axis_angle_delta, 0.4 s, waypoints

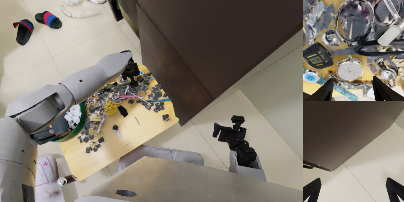R 325 -279 127, 68 -1 -73, 0 -100 1, 89. L 575 256 44, 9 4 -100, -45 89 0, 54. Base. Head 9 72. Camera 153 68 878, 32 4 -95, 14 -99 0

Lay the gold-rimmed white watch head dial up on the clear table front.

left position: 0.2 -0.4 -3.0; rotation: 0.19 0.98 -0.10 0.3; gripper: 5.4
base: 0.0 0.0 0.0
